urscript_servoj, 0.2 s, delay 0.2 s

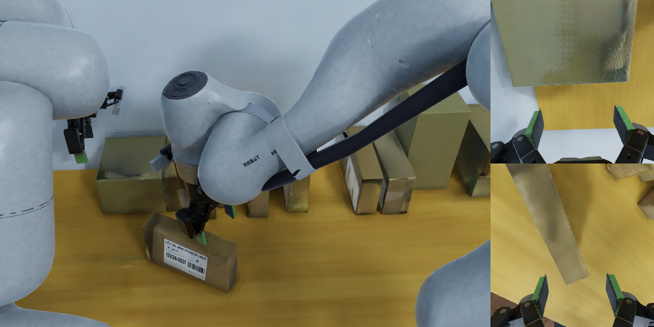R joints -23 16 73 -130 -31 130 28, 361 70 158, 11 -9 -99, 68 -72 14, 73. L joints -11 25 19 -107 -12 129 104, 634 366 143, 1 -4 -100, -100 -2 -1, 88. Camera -330 53 892, 77 -4 -64, -6 -100 0
servoj([-0.3931, 0.2718, 1.2718, -2.2741, -0.5425, 2.2723, 0.4967]) # right
rq_move(42) # right
servoj([-0.1887, 0.4280, 0.3240, -1.8589, -0.2113, 2.2557, 1.8125]) # left
rq_move(0) # left

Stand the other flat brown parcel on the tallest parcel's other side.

servoj([-0.2185, 0.5298, 1.1614, -2.0232, -0.5724, 2.0352, 0.2618]) # right
rq_move(1) # right
servoj([-0.1938, 0.4581, 0.3291, -1.8298, -0.1747, 2.2524, 1.8019]) # left
rq_move(1) # left
